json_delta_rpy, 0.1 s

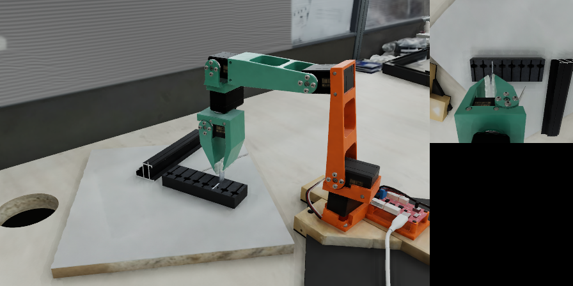R 162 -56 59, -1 -2 -100, 95 -30 0, 1. Camera 53 400 298, 22 -88 -42, -97 -23 -1

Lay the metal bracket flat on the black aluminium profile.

{"arm": {"position": {"x": 0.6, "y": -1.1, "z": 5.7}, "rotation": {"roll": -0.3, "pitch": -0.6, "yaw": 0.0}, "grip": 0.00}}
